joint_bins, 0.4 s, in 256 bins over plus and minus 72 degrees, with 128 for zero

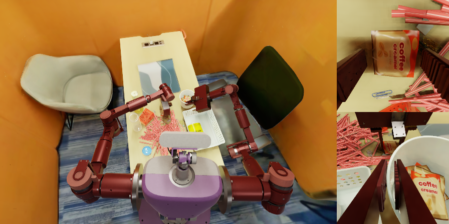R joints 157 -90 68 67 -118 87 -64, 560 -68 138, 5 76 -65, 99 3 11, 7. L joints -1 89 -8 -62 -71 89 14, 566 89 22, 1 0 -100, -97 -26 -1, 61. Camera -91 45 1225, 47 1 -88, 2 -100 0

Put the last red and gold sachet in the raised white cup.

128 128 128 128 128 128 128 0 128 128 128 128 128 127 128 169
